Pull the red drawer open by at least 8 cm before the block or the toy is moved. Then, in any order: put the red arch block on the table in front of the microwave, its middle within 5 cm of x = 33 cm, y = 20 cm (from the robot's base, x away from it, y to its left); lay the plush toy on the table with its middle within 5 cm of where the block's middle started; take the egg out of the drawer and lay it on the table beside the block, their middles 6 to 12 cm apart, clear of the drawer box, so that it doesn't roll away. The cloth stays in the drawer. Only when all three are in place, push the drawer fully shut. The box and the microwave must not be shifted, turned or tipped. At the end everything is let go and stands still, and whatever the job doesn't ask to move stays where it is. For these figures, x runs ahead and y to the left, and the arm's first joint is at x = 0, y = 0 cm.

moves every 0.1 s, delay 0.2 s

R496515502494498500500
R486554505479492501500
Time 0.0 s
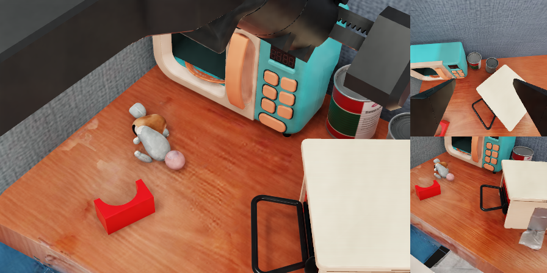C547 R527582352545568557577502437087

R470597502461483501500
R456618489449474498500
R452612471446469495500
R460587461453471494500
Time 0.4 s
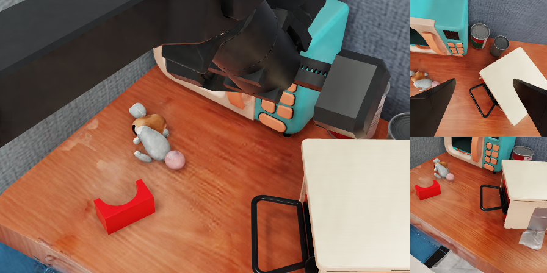C547 R518608353536586536587483453086

R475550469469479495500
R490518486487491497500
R499503497497499499500
hold
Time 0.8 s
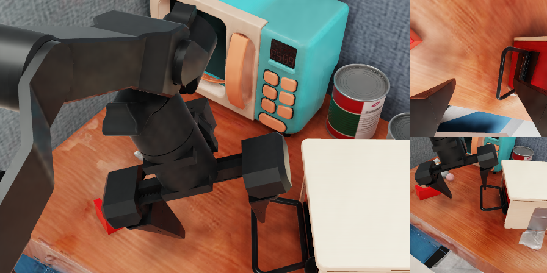C547 R504636341534594497594466501086

hold
hold
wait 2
R506500501500500502460
R510501501500500503460
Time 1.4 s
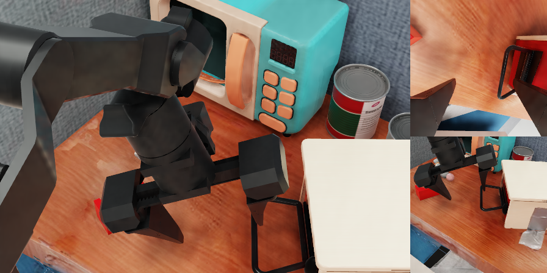C547 R504637341534594496594466502086

R513502500500499504460
R512501501500499504478
R513502500500500504500
R513502500500500504500
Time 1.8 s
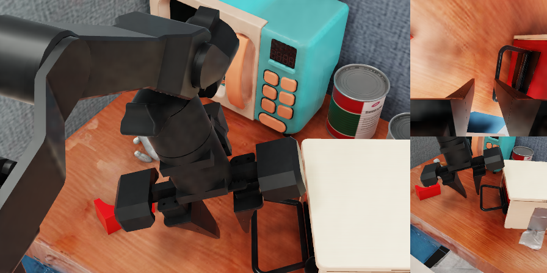C547 R508637341530595496595470502029

R512505499499500504500
R511507500500500503500
R508509500
R506512500
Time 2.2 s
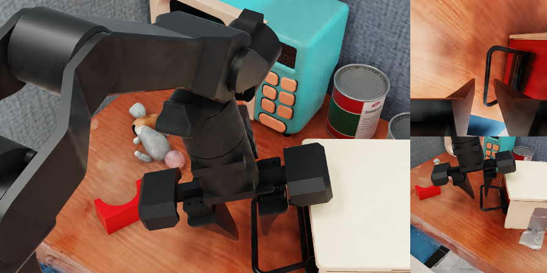C547 R513639340525597496597475501028

R503508500499500500472
R501503500499500500472
R500500500500500500486
R501500500500500500495
